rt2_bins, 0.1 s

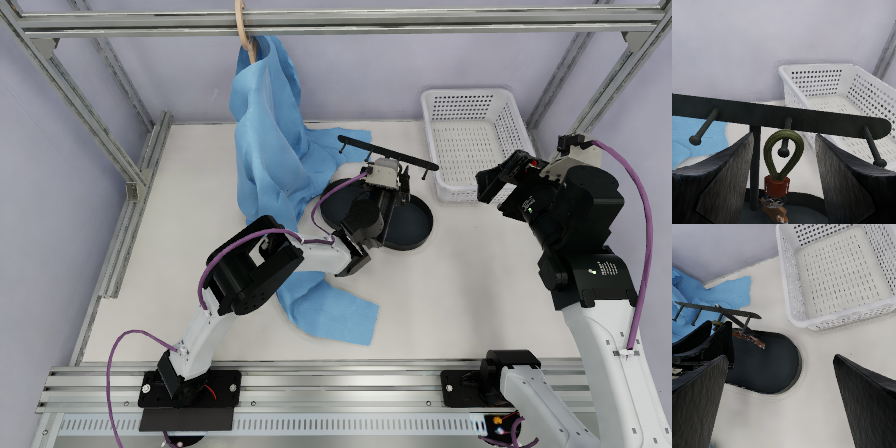R 303 -290 307, 96 3 -28, -7 -93 -35, 84. L 434 -121 190, 93 -29 23, -33 -94 12, 49. Camera -109 -2 855, 51 1 -86, 0 -100 -1

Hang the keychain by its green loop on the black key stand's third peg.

0 128 128 128 128 128 128 0 126 129 127 130 128 128 105
